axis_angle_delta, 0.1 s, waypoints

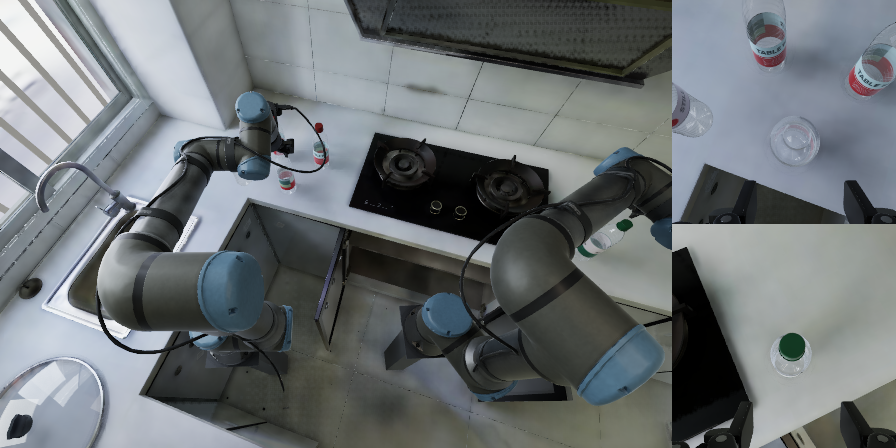R 192 -838 323, 26 -26 -93, -71 -71 0, 60. L 527 154 268, 37 -1 -93, -1 -100 0, 60. Camera -192 -27 1075, 49 0 -87, -4 -100 -2

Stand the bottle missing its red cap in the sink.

right position: 0.0 0.0 0.0; rotation: 0.25 -0.96 -0.13 0.3; gripper: 6.0
left position: 3.2 -0.1 -2.1; rotation: 0.02 -0.03 1.00 0.4; gripper: 6.0
